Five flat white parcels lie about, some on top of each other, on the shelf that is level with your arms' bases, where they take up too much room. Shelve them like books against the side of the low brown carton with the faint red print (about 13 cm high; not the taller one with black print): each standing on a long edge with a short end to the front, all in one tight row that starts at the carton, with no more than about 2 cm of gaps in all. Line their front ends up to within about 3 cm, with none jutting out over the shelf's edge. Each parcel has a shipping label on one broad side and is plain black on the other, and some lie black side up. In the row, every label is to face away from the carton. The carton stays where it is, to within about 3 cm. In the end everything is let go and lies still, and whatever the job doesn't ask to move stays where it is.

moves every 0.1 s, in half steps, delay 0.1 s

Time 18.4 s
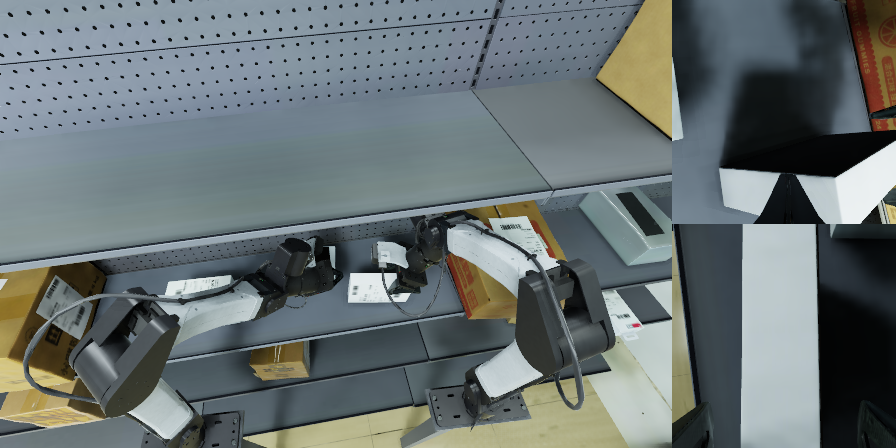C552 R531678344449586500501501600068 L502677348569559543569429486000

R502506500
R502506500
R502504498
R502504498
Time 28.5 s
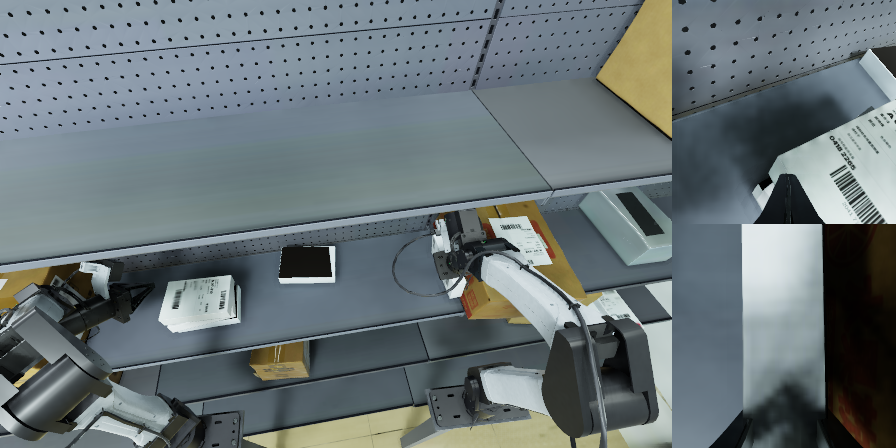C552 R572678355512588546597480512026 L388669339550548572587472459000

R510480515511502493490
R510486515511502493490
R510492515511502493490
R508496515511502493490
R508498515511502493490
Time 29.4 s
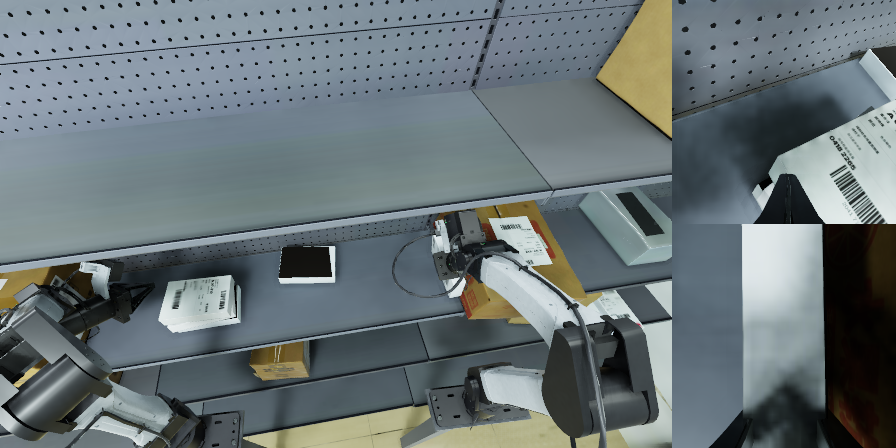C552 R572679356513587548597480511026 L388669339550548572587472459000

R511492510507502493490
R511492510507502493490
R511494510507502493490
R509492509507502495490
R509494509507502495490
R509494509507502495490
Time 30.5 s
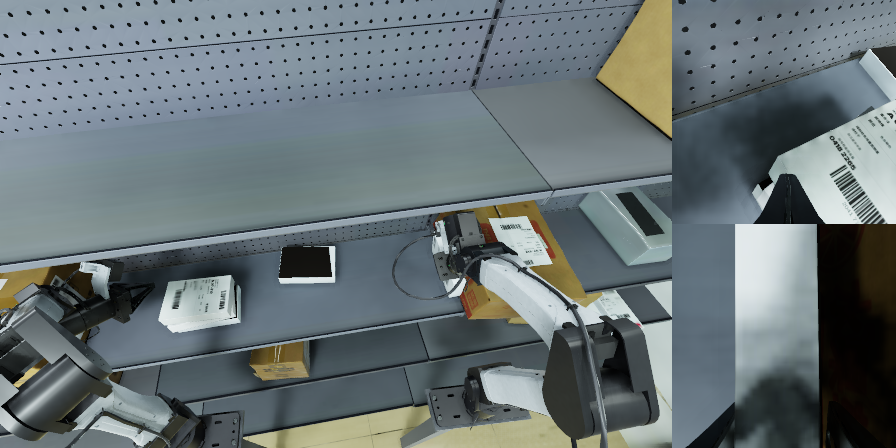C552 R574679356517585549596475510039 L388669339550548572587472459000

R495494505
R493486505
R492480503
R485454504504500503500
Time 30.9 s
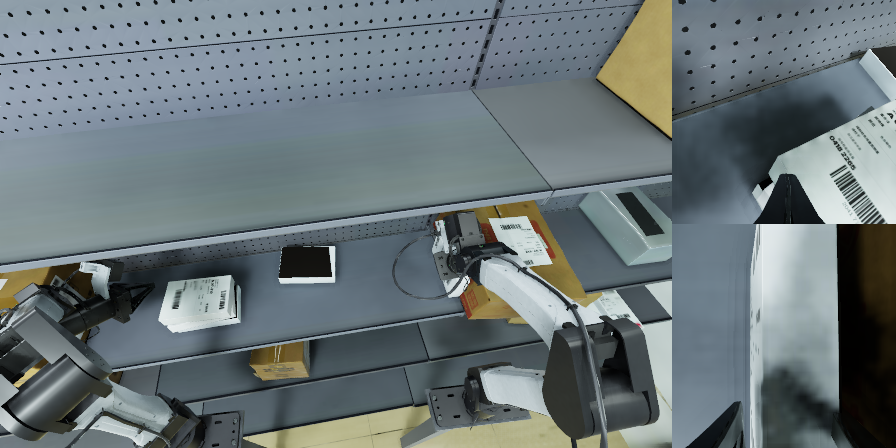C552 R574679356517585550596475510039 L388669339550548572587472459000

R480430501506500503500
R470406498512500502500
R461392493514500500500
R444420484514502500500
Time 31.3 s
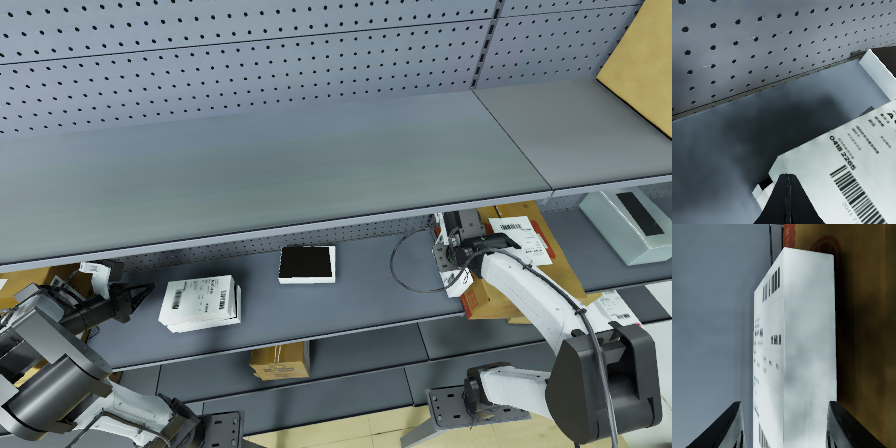C552 R571669358517583554596474510039 L388669339550548572587472459000

R430452481514504500500
R432482477510506499500
R432492479505506505500
R433496485505506511500
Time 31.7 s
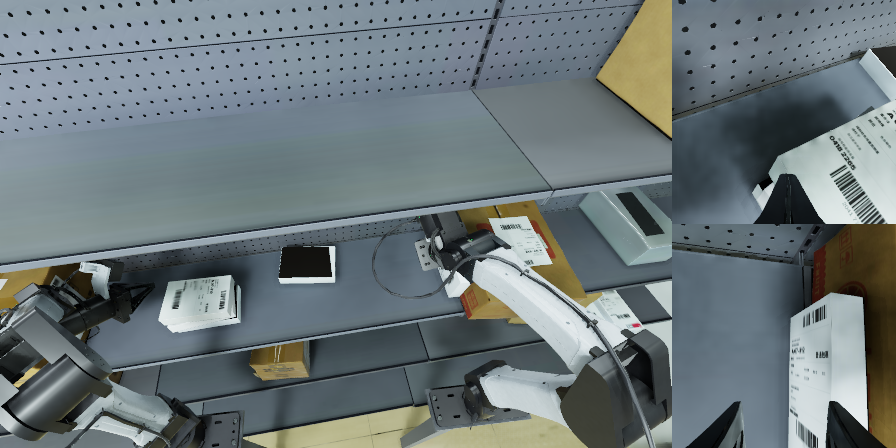C552 R558662357515578561595472512039 L388669339550548572587472459000

R425498488502504516500
R444494493502504514500
R440490496502502516500
R432492495502500518500
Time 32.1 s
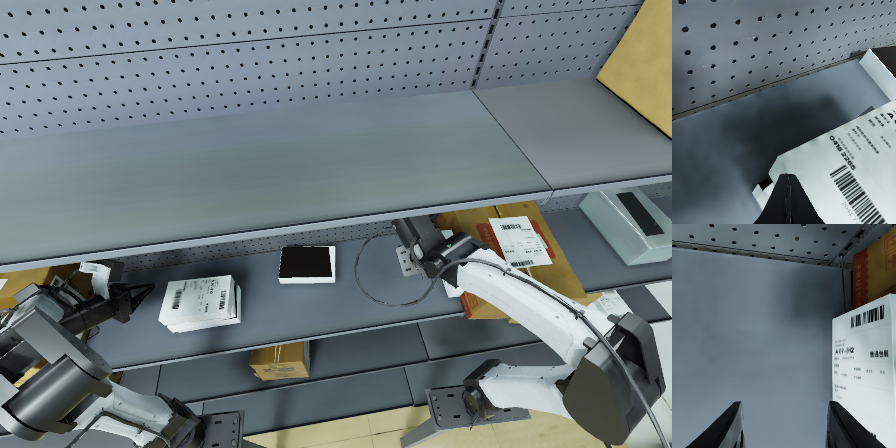C552 R547663355510579561596477514039 L388669339550548572587472459000

R412494492501496522500
R432492495500498518500
R430490497501498520500
R420490497501498524500
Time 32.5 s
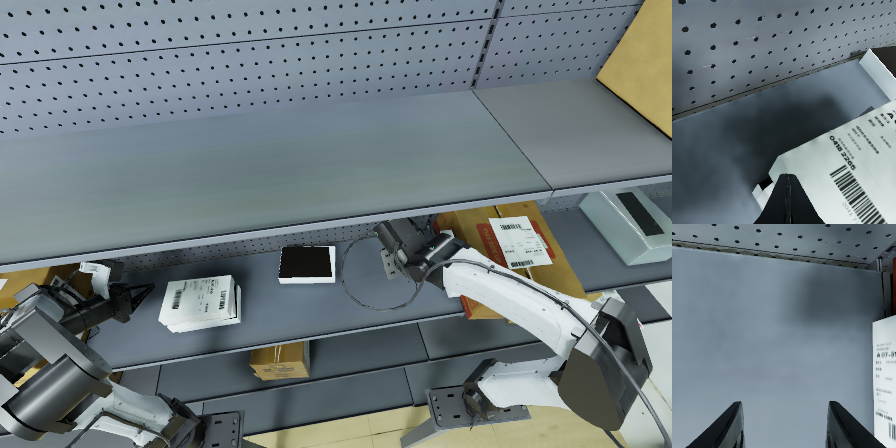C552 R537664353504579561597482517039 L388669339550548572587472459000

R400492493501494526500
R422492496499496522500
R422490496499496524500
R416490495499496526500
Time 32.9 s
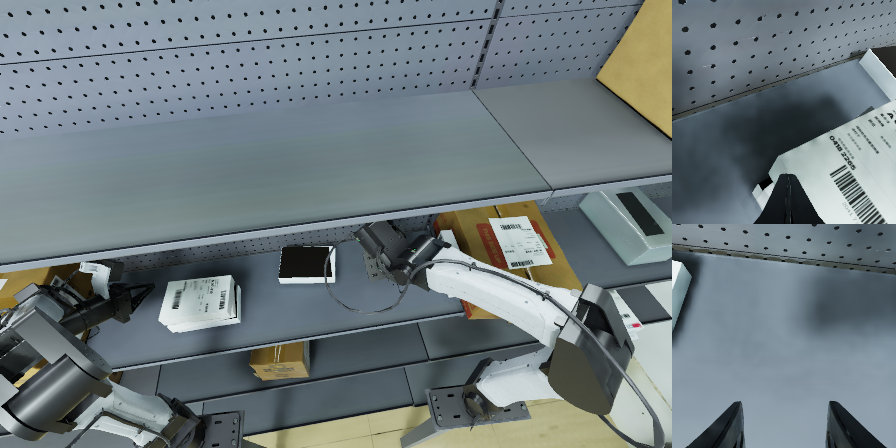C552 R526665353496579561597489520039 L388669339550548572587472459000

R398492492498492528500
R418492493499494522500
R418490493499494524500
R412488492499494524500
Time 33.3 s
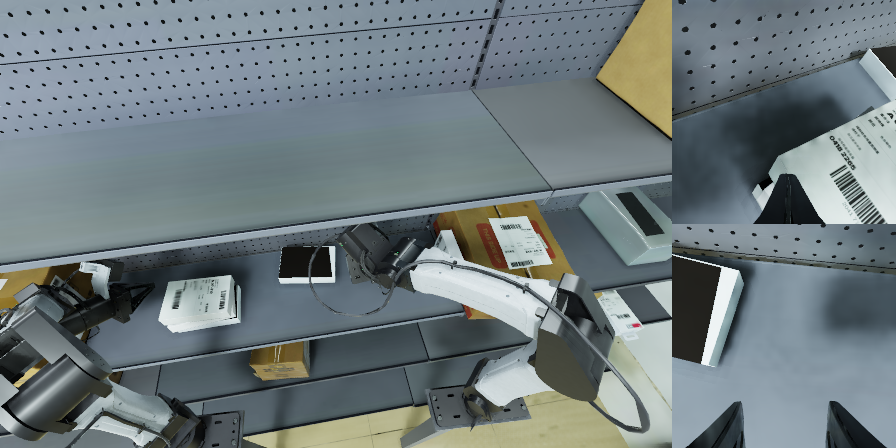C552 R514666352487579560597498524039 L388669339550548572587472459000

R396490492498492528500
R416490493499492524500
R418492493497494524500
R412488492497492524500
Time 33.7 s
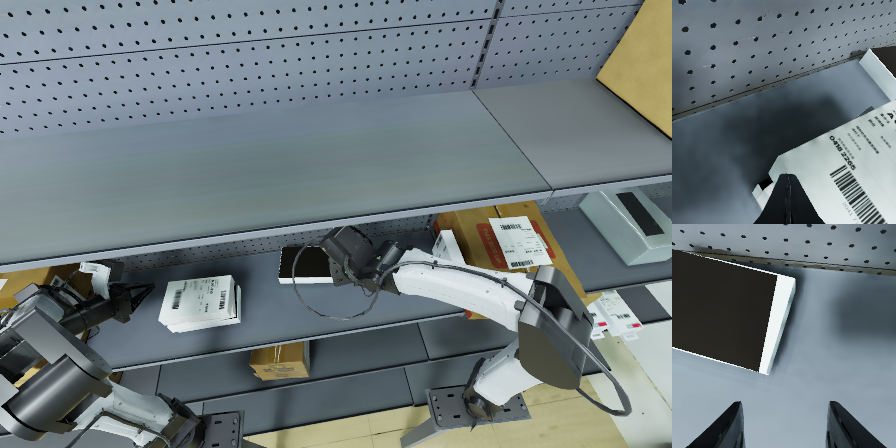C552 R503667351479578559596505528039 L388669339550548572587472459000

R394490490499490526500
R415490489497492522500
R417490489497492524500
R410486492497492526500
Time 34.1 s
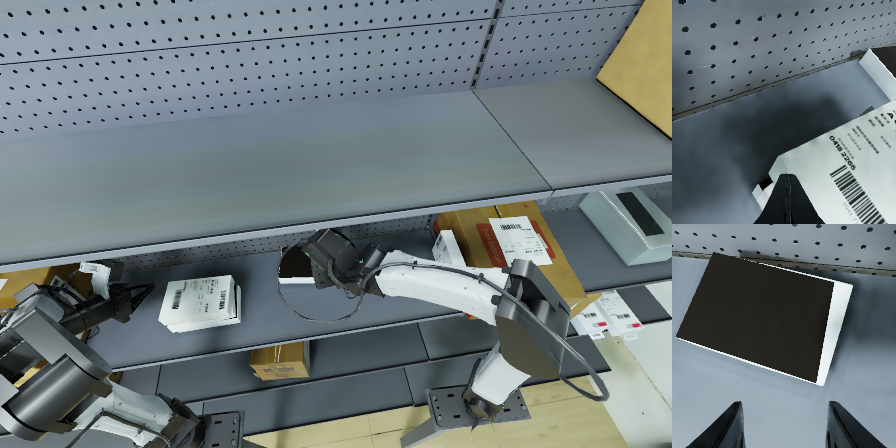C552 R491668350471577557594512532039 L388669339550548572587472459000

R394488490498490528500
R413488488497492522500
R415490487497492524500
R409486490497492526500
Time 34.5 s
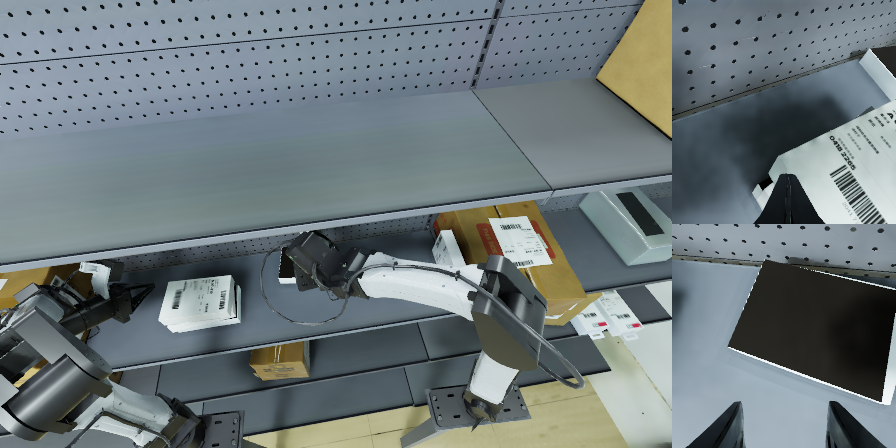C552 R480668349463574556592519535039 L388669339550548572587472459000

R395488488496488528500
R413488488497490522500
R413488484497490522500
R409486486497490524500
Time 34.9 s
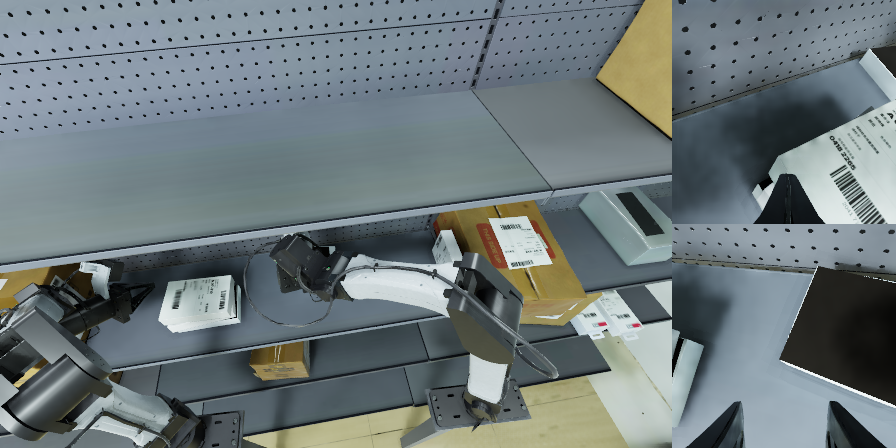C552 R468669348455571553588527539039 L388669339550548572587472459000

R393486486496488528500
R415490485495490522500
R417490485495490522500
R419486485497490522500
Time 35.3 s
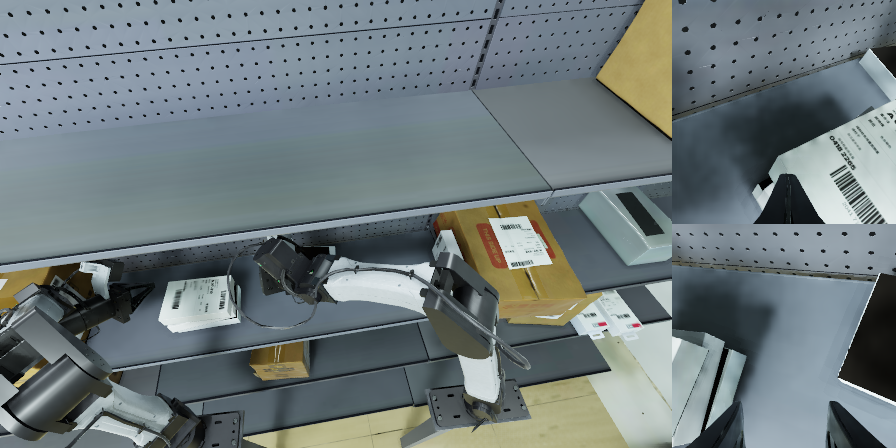C552 R457670347447568551584534542039 L388669339550548572587472459000

R415486485497490524500
R422490481497490522500
R434490483496490518500
R441486486496492516500
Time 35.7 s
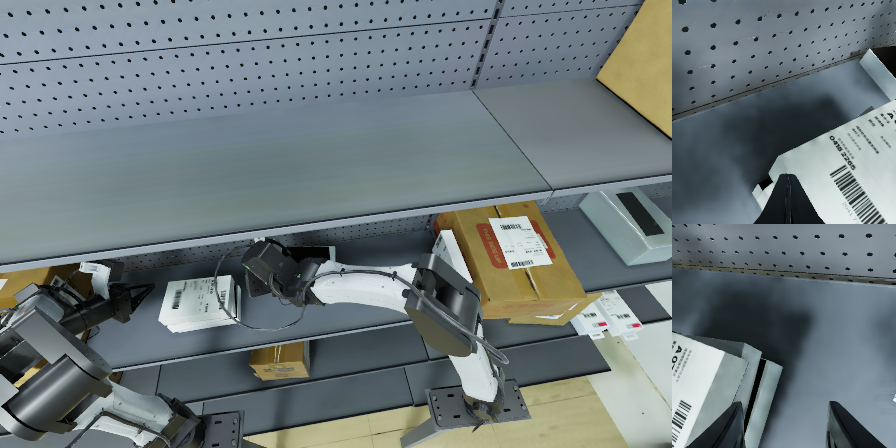C552 R447671346441564549580540545039 L388669339550548572587472459000

R449484489496492516500
R455486488496494514500
R460490485496494512500
R460490485496494512500
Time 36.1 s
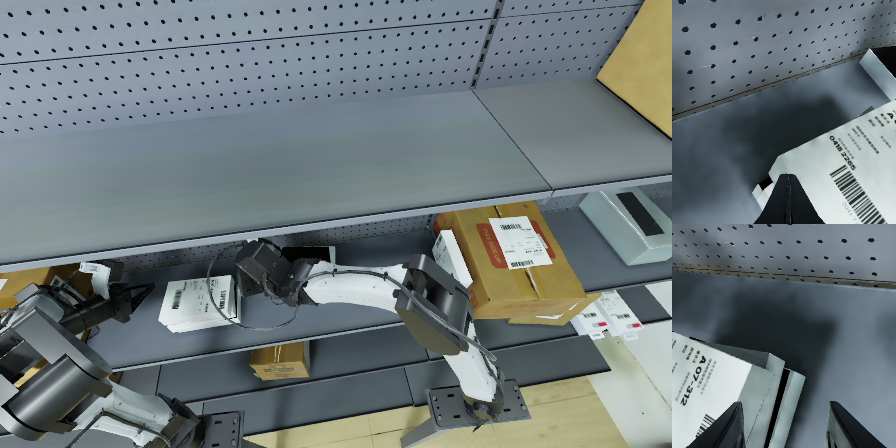C552 R442670347438562548578543546039 L388669339550548572587472459000

R460490485496494512500
R459490486496494512500
R465490487497494510500
R474490486497494508500
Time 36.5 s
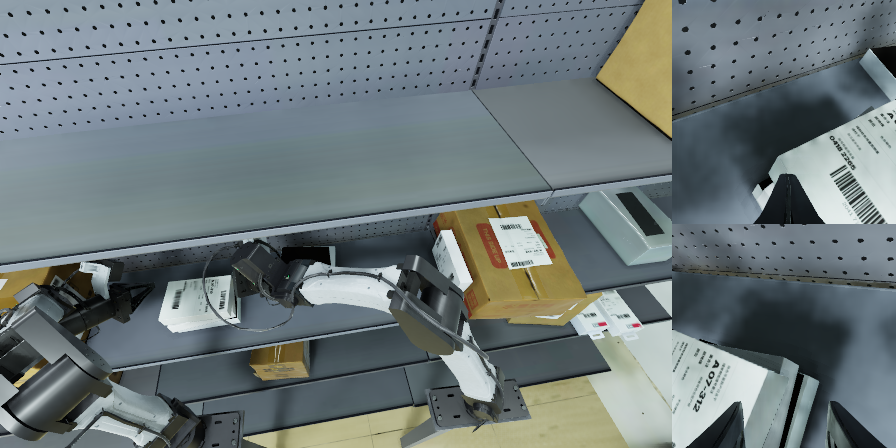C552 R439670346436561547577545546039 L388669339550548572587472459000

R478490487497494508500
R480490487497496508500
R480490487497496508500
R480490487497496508500
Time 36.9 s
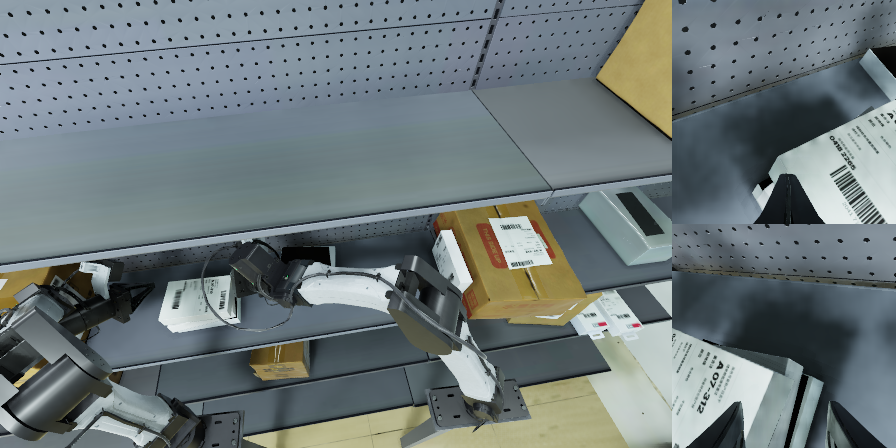C552 R439670346435560547576545547039 L388669339550548572587472459000

R483492490499496506500
R489496492
R494500497
hold
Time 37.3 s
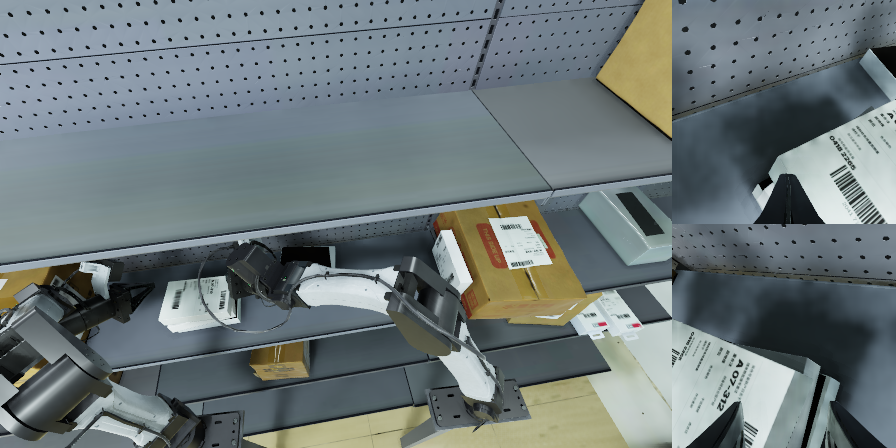C552 R436669344433559545574548548039 L388669339550548572587472459000

hold
hold
hold
R502512500500500500460 L502516500
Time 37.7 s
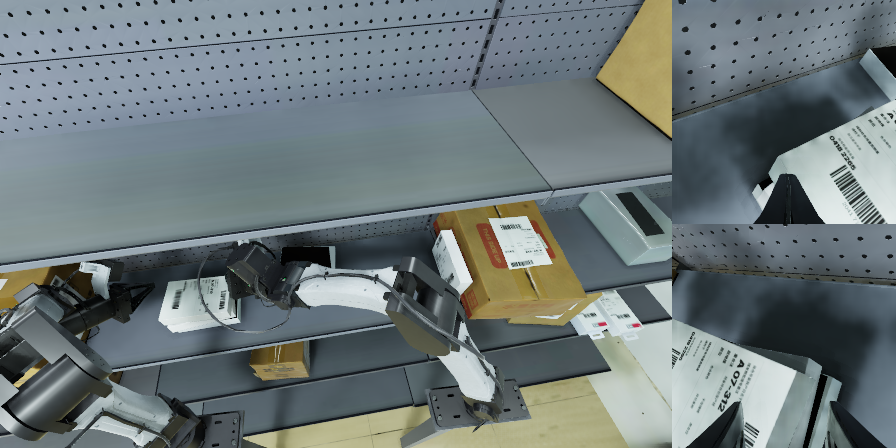C552 R436669344433559545574548548039 L388669339550548572587472459000

R502526500500500500460 L504532501
R502538500500500500483 L506544501
R504552499 L508550499
R506556497497500494500 L508544499
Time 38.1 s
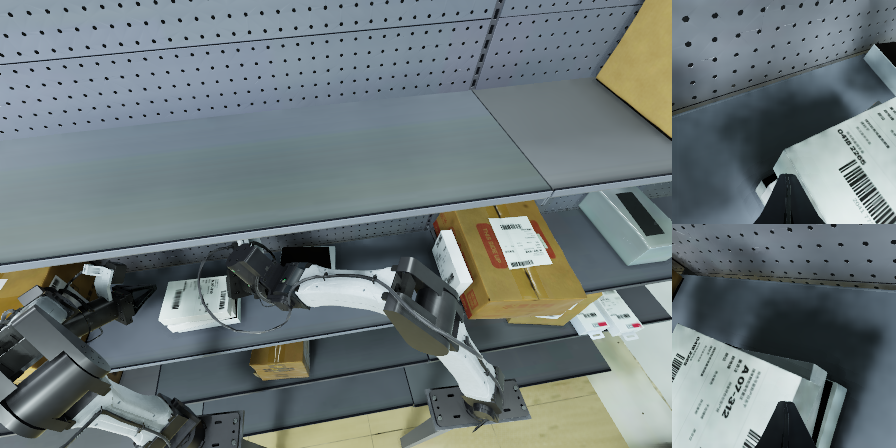C552 R435670345431557545573549548000 L388672339550548573587472459000

R508550497 L506536501
R508540497 L508530501
R509534495 L508526501
R506534497 L510526501
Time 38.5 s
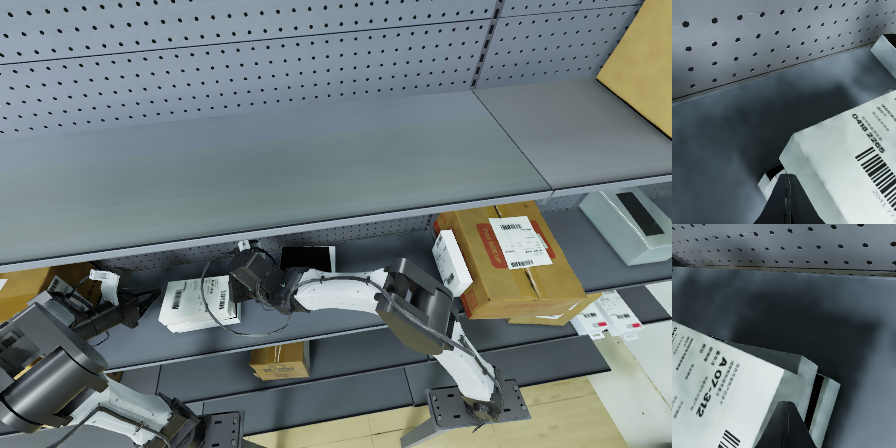C552 R435675345432558545573549548000 L388677339549548573587472460000

R503534494 L512526500
R503536494 L512528500
R503532494 L510522497
R505524495 L508516499
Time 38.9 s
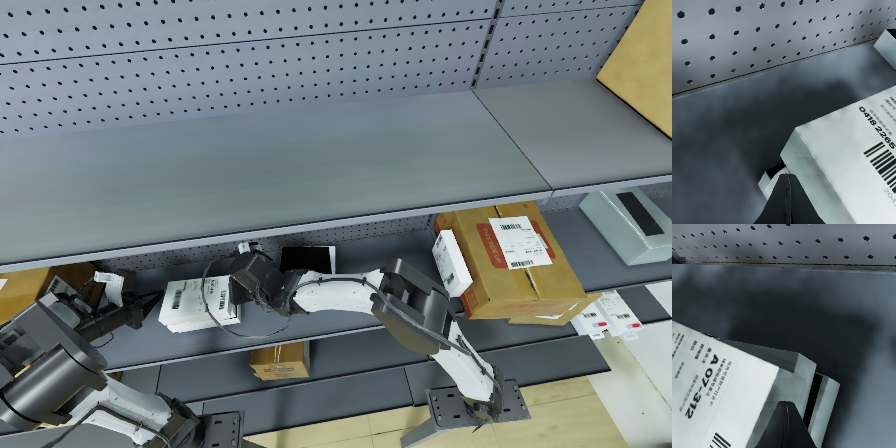C552 R434677345432558545573549548000 L389679340549548573587472459000

R506516497 L508512497
R506512497 L508510497
R506512497 L511510495
R506514497 L509510495
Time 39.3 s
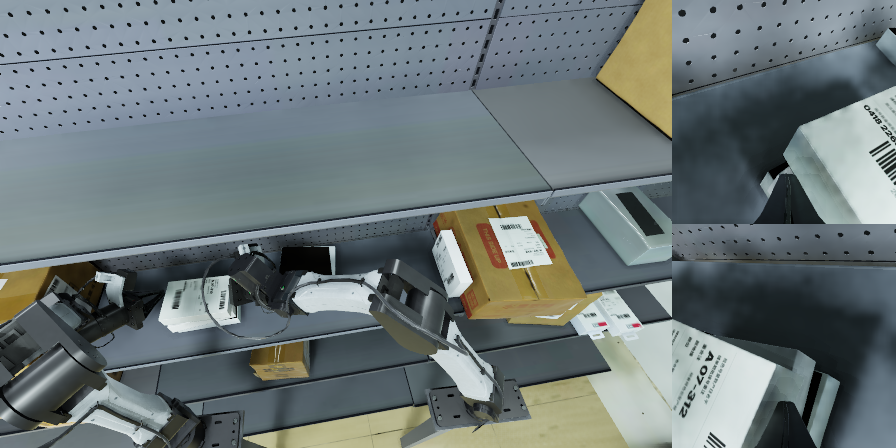C552 R434678345432558545573549548000 L389680340549547573587473459000

R506512497 L508510497
R508514497 L504506499
R506510499
R504506501
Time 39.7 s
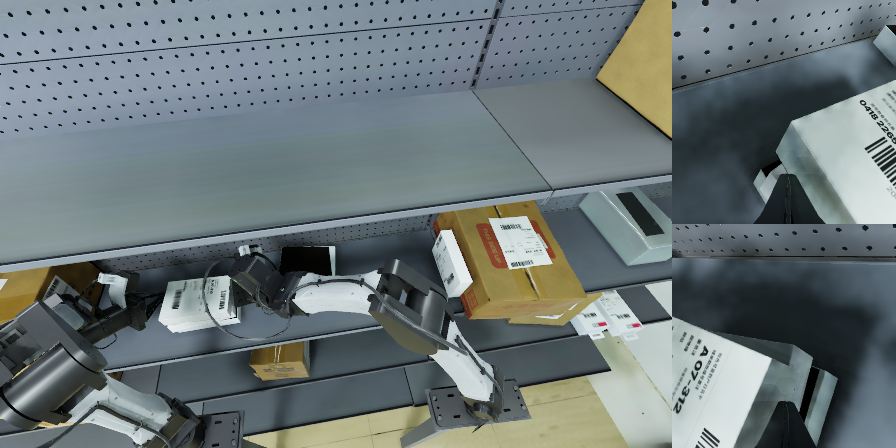C552 R435679344433559544574548548000 L390681339549547573587472459000

hold
hold
R496500501 L504502501
R490500501 L510500501
R476498499 L520500501
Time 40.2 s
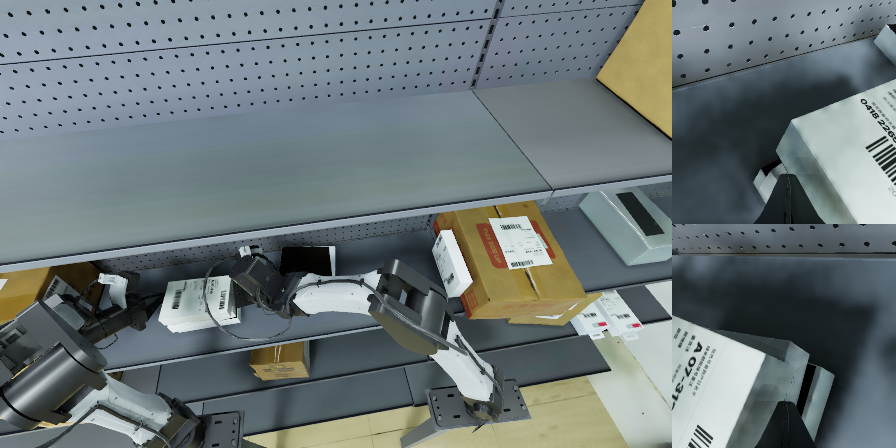C552 R435680344433560544574548548000 L391682339550548572587471460000

R464494497502500502500 L526496503
R454488496501494510500 L531490506503502496500
R446486493502488518500 L539484507502506488500
R449484489500486518500 L542486506500508484500
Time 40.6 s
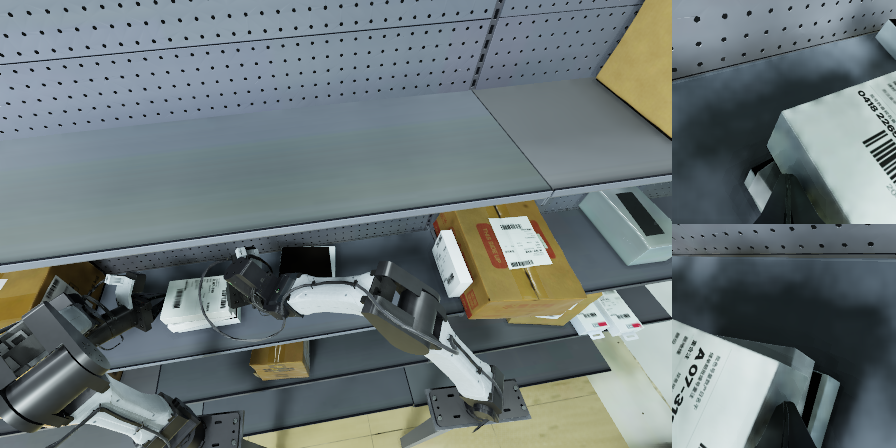C552 R432682345434560546575547547000 L392683340548549573588472461000

R451482487499486520500 L542484500500508482500
R453466477499484520500 L545476496503508480500
R451450471501484522500 L547466492503510480500
R455422462501484522500 L546444486503510480500
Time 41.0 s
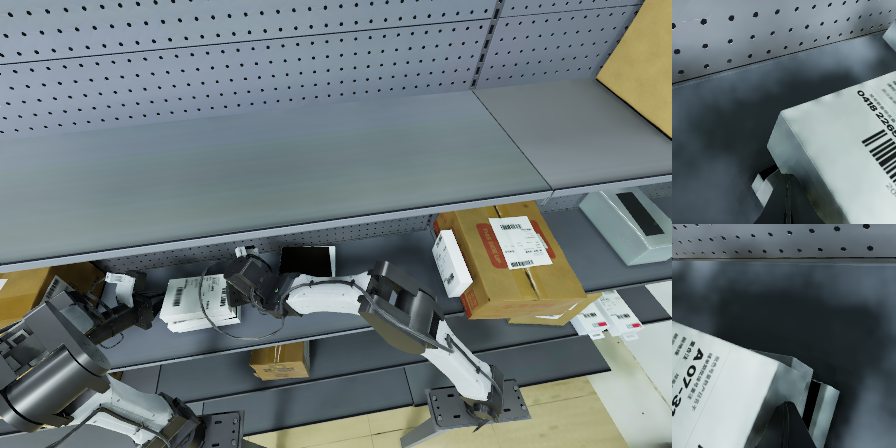C552 R432682346434559546575547547000 L392683341547550573588473461000

R458394454501484524500 L545420482505510480500
R464358441501484522500 L540392471505510480500
R461358442503482523500 L540410473505510478500
R459362446503482525500 L537434481507508479500
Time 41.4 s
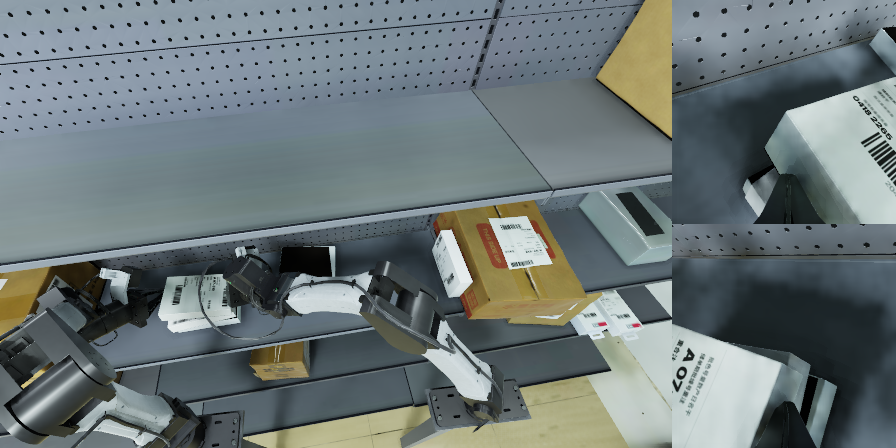C552 R432680344435561545576546547000 L392674339548550572588473460000

R467340447504484527500 L533424476507508481500
R467354459504486527500 L535432480507506481500
R465358463506486529500 L530432486510506483500
R468346465511476524500 L530420488519514492500
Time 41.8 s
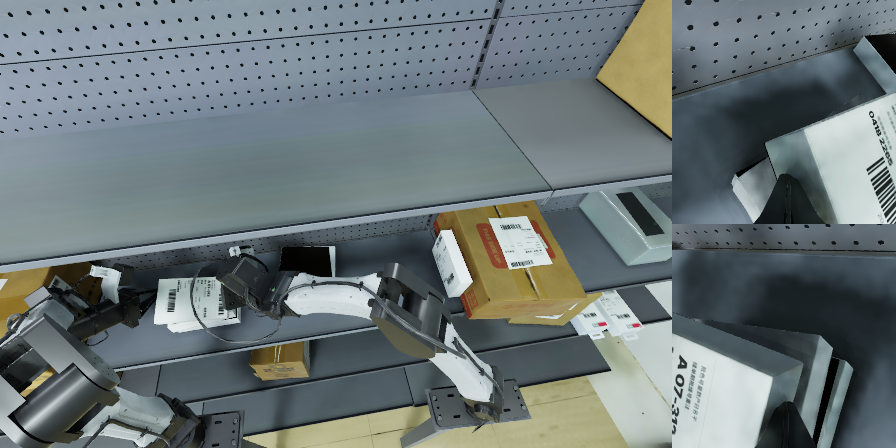C552 R432675341435562544575545548000 L393671337549551571587471460000

R468360469511478524500 L532430490517514490500
R470342466517468521500 L530410490525518495500
R472354468515470522500 L532426490521514493500
R494360471520462517500 L551430493527520498500
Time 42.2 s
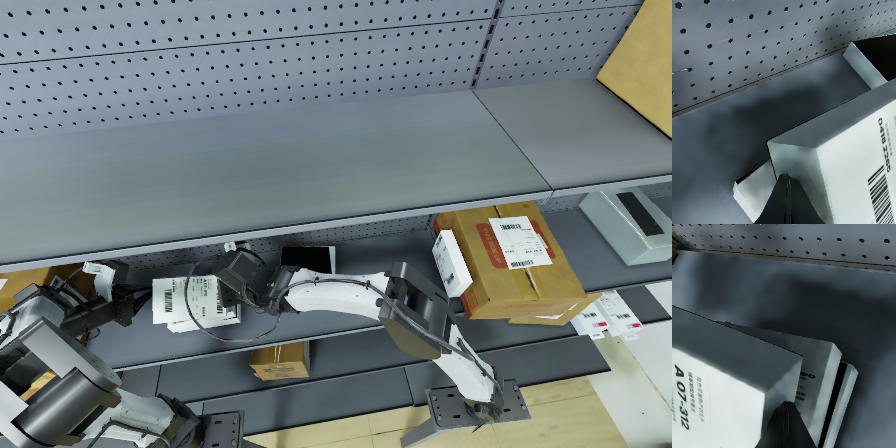C552 R432669340434562543574543552000 L393665336551549570586476454000

R515366476524454513500 L573436498534528503500
R541378481529448510500 L599444501539534507500
R558392486531444508500 L619454504541538510500
R535406482527454512500 L595462501534528503500
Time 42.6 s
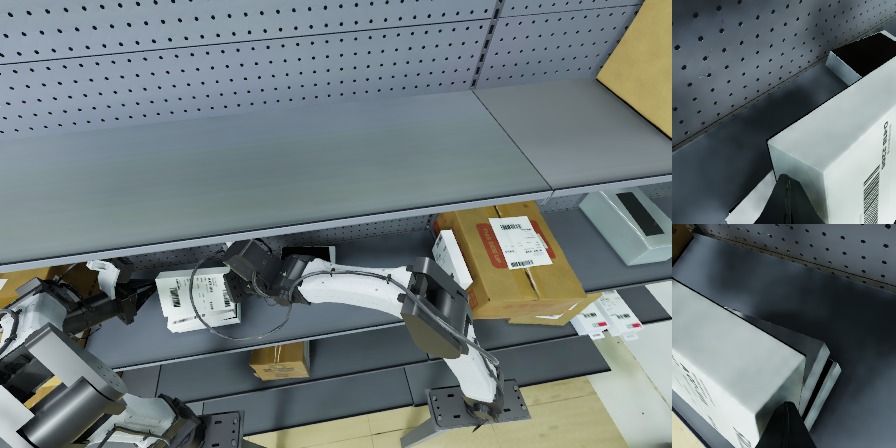C552 R440663340432563538568534565000 L400660336556546569581489442000

R529416476527450512500 L588462504536528505500
R531422468527444510500 L590460508540530505500
R519426466522450513500 L580462507534528503500
R524418471524450513500 L584460505536530503500
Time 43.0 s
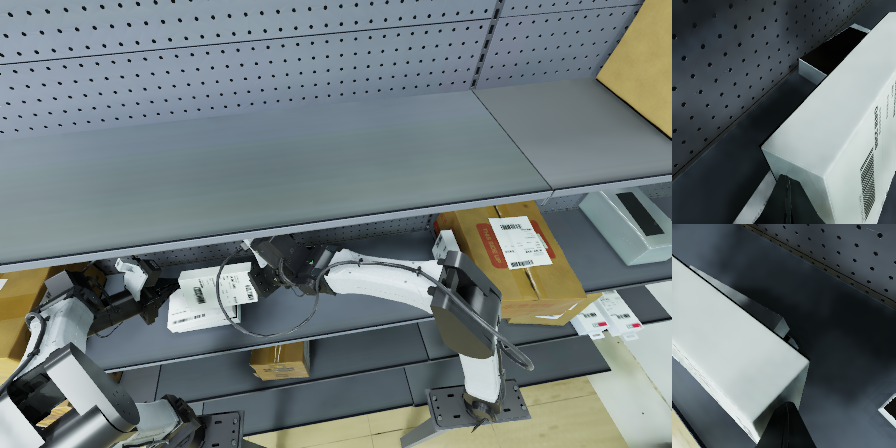C552 R452662342433566533560522577000 L412660337561543567572504431000

R529416468528444514500 L588460506540532505500
R521422464522450513500 L581464501532528500500
R527422467524448513500 L585464499534530503500
R529426466527444512500 L585466501535532507500
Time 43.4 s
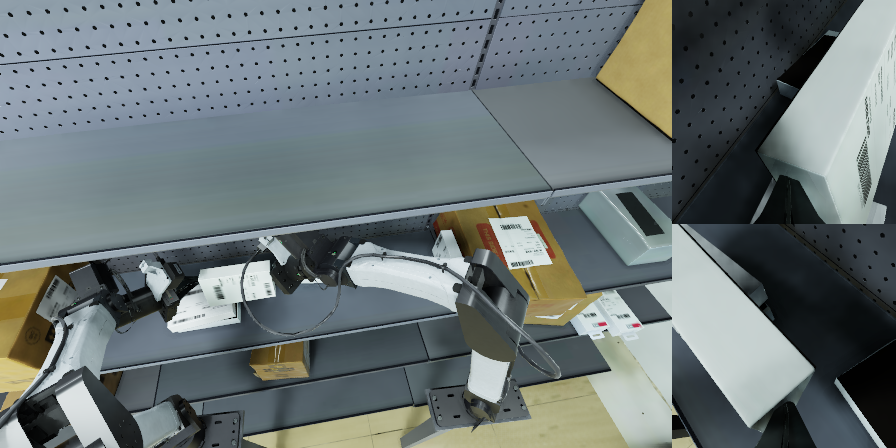C552 R462661342433569529550512586000 L422660338565540564563519425000

R521436462520450513500 L577470496532530504500
R523444465522448513500 L577480496531530508500
R525454461523444511500 L577492498533530510500
R521458461520448513500 L573496498531528510500
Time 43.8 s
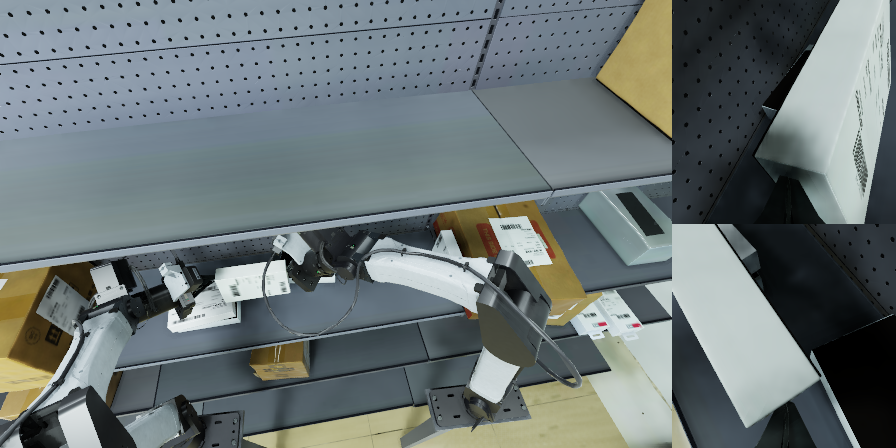C552 R474664342435573523536502593000 L433661338571538560550533420000

R521462464522448513500 L571502499533528510500
R521470464522446513500 L570504503537526513500
R519472464522448513500 L568504503537526513500
R521478466522448513500 L568510503537526513500
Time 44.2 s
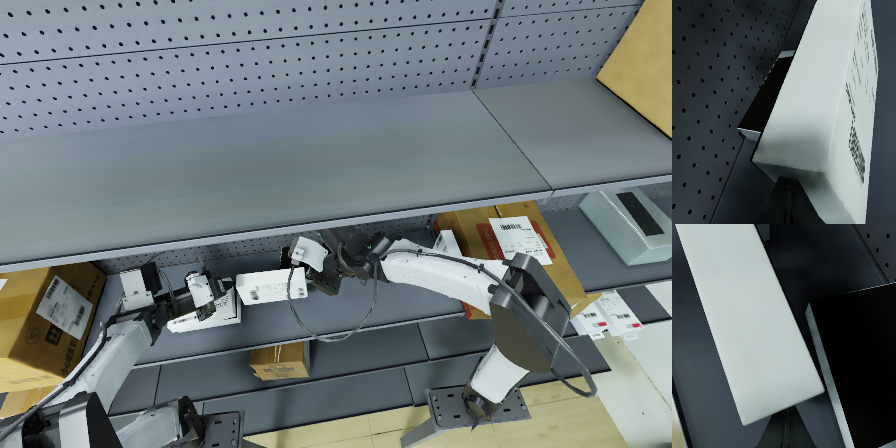C552 R483668341438576519523495597000 L442667337574538555539543418000

R521482466522448513500 L565512509539526513500
R520484468520450515500 L565514509537526513500
R520488472518454513500 L559514510537522513500
R518490474517456512500 L550508515539520513500
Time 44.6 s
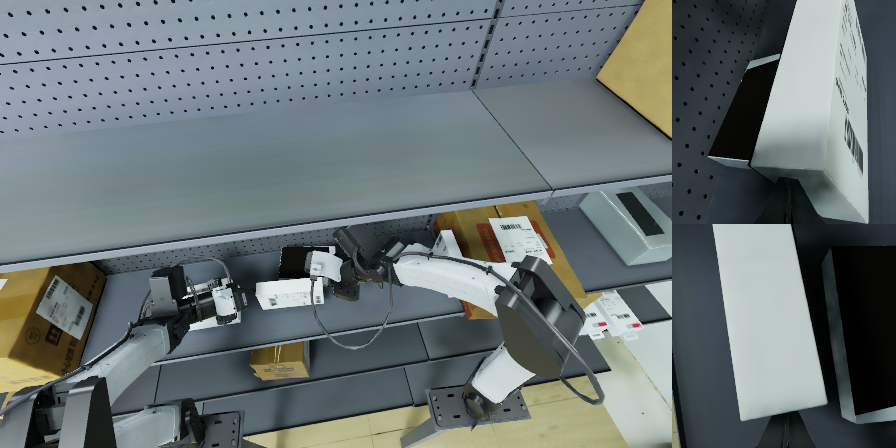C552 R493676339441580513507488599000 L451674337577540550526552418000

R503476478514464516500 L534494515535514509500
R495472479508472515500 L516484518529508506500
R492470481504480515500 L503478521526502505500
R496480483500488512500 L497488520520500505500
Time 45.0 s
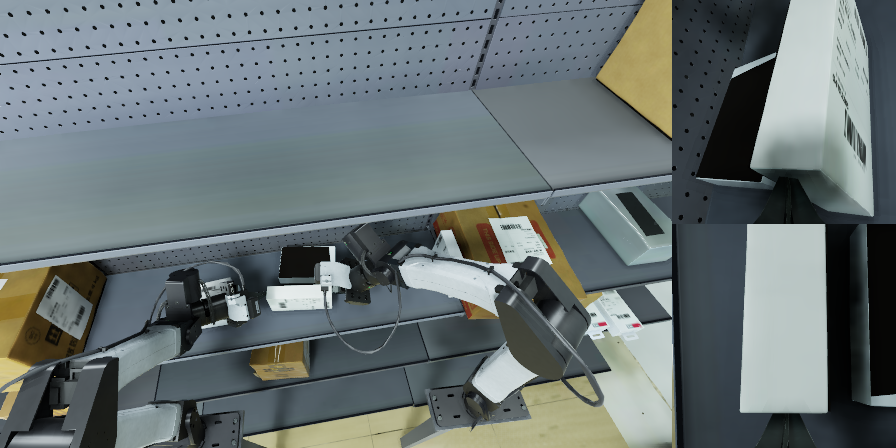C552 R497680337443581509495485599000 L455678337577540549520559422000

R502492482499492510500 L494498517516498504500
R506496485497494506500 L494502513514498504500
R508486487499492510500 L491496509512500502500
R505474491502492512500 L487492504510504499500
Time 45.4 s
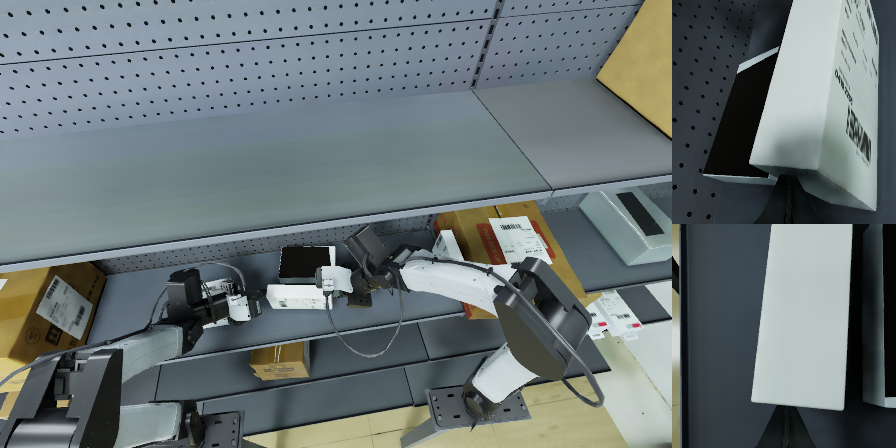C552 R498682335442581508493485599000 L455680339576540551519562424000

R510472489502492512500 L483488504510504499500
R513472492502494512500 L481486504508504499500
R517474492501494510500 L481484504508506499500
R517478490499494508500 L483484504508506499500
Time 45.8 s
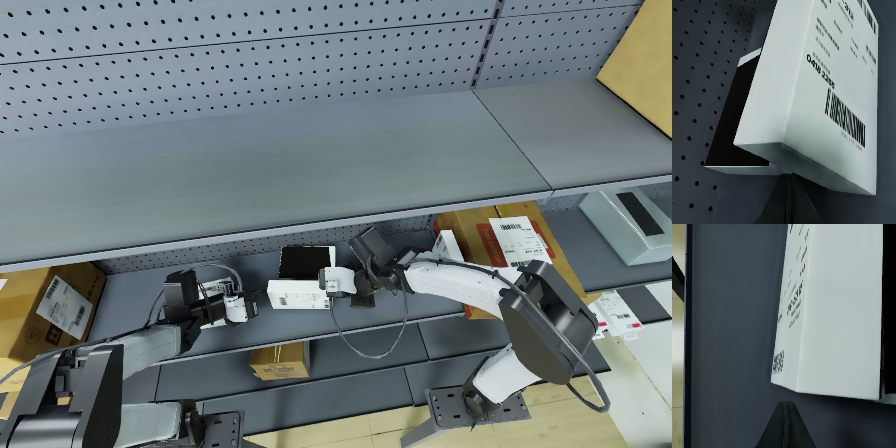C552 R499682335440580508492484598000 L453681339576540552519563424000

R518478488499494508500 L483480508508506499500
R514480486499494506500 L491480509508506497500
R510480485497494506500 L495478509508504497500
R504482486497494506500 L499480508508504497500
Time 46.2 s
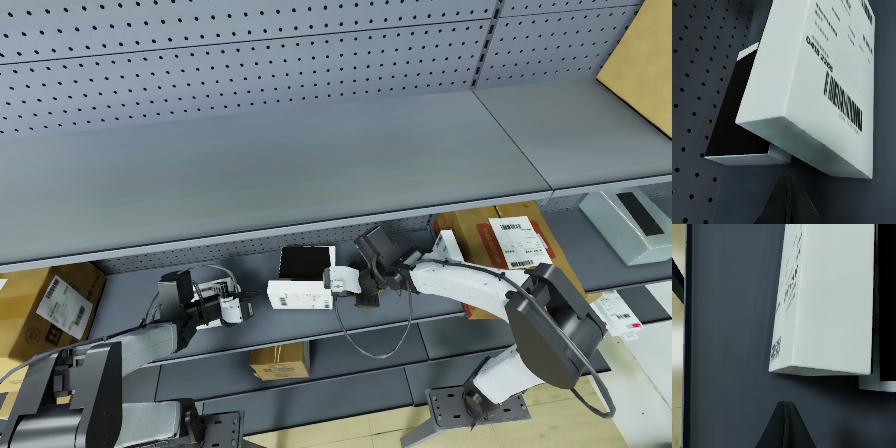C552 R501681335439579509492483598000 L450681338576540551518562424000

R504482486495494505500 L499478508508504499500
R506482489495496505500 L499478510508504499500
R506482489497496506500 L499478510510502499500
R503484490497496504500 L497480510508502499500
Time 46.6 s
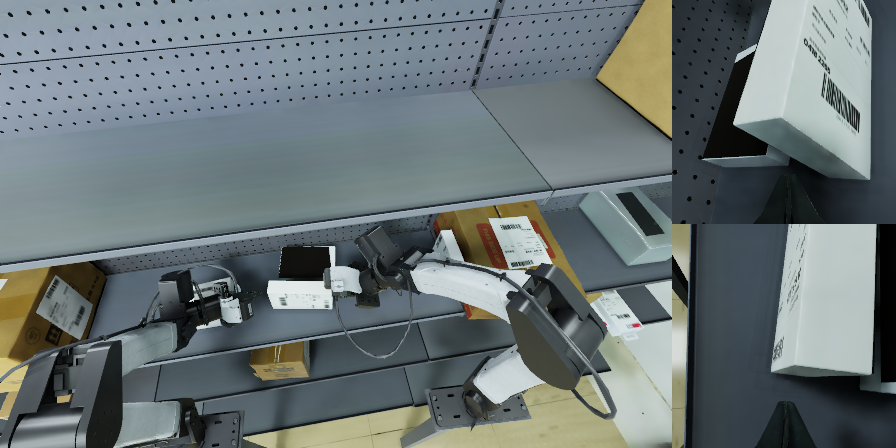C552 R501681335439579508491483598000 L450681338577539550518562424000

R501490490 L497486506506502499500
R501498494 L499488506506502499500
L502492502
hold
